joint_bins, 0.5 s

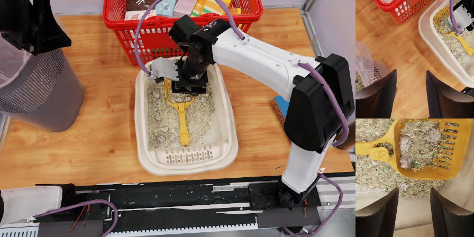R joints 38 112 93 -57 -9 -54, 326 -60 97, 8 27 -96, 100 3 9, 41. L joints -3 80 112 -76 28 24, 294 219 380, 59 -50 -63, -64 -77 1, 42. Camera -34 5 717, 38 -2 -92, -5 -100 0

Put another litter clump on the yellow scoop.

127 137 130 116 133 123 125 128 128 128 128 128 128 127
